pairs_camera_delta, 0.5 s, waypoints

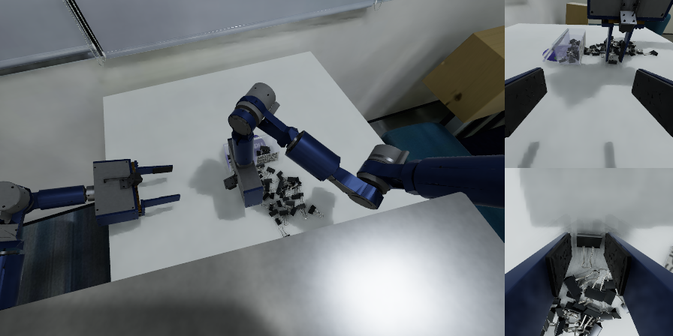R -18 75 697, 0 52 85, -28 -82 50, 32. L -218 40 644, 87 -11 48, 36 80 -49, 86. Base. Head -14 58. Camera 655, 0 -52 -85

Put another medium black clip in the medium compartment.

R: position x=-2 y=+3 z=+7 rotation rx=+0.0 ry=-0.1 rz=+0.1 grip=+1 | L: position x=+0 y=+0 z=+0 rotation rx=-0.1 ry=-0.1 rz=-0.1 | base forward=+0 left=+0 turn_left=+0.0 | head pan=+0.1 tilt=-0.1
